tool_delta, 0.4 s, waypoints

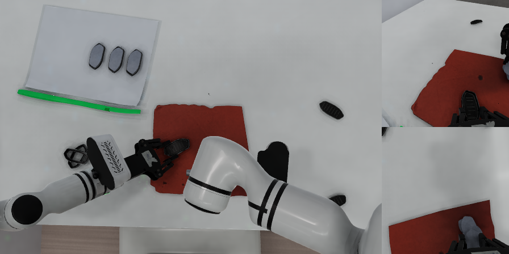R -38 794 -25, 0 100 0, -9 0 -100, 25. L -170 821 20, 60 73 33, 48 0 -88, 29. Camera 843, -14 99 9, 99 14 0

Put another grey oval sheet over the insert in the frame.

R439459490501500469495 L500500500500500500489
